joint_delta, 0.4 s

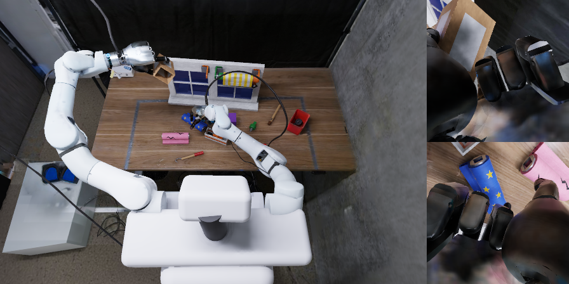R joints -16 -11 -57 -91 -39 -43 52, 550 141 107, -26 34 -90, -96 -4 27, 52, tips -27 -131 246, -26 -195 247, -5 -142 145, 20 -138 143, 37 -147 131. L joints -59 67 105 -66 51 -64 42, 602 247 495, 46 -36 -81, 39 -74 55, 52, tips -47 137 233, -48 202 231, -20 155 132, 0 156 130, 15 166 116. Camera -180 -10 1308, 46 2 -89, 2 -100 -2

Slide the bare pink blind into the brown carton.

R496560474565506476499503t500499500i500501500r500500500 L489566522372443501403478t500500500i500500500
